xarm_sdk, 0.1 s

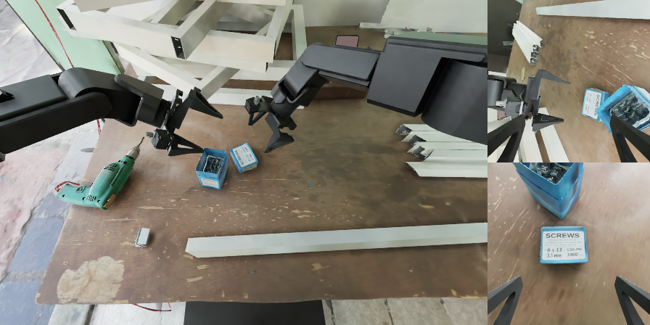R 581 -12 84, -21 52 -83, 92 39 2, 99. L 511 109 187, -5 -83 -55, -41 52 -75, 91. Base. Camera 217 25 560, 51 1 -86, 0 -100 -2
right.set_servo_cartesian([580.8, -12.1, 84.0, 178.9, -33.9, 113.9])
right.set_gripper_position(842)
left.set_servo_cartesian([510.5, 108.7, 187.5, -126.4, -21.6, -168.5])
left.set_gripper_position(774)
base.move(0.0, 0.0, 0.0)

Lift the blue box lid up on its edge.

left.set_servo_cartesian([511.7, 109.2, 192.7, -120.2, -26.8, -168.3])
left.set_gripper_position(781)
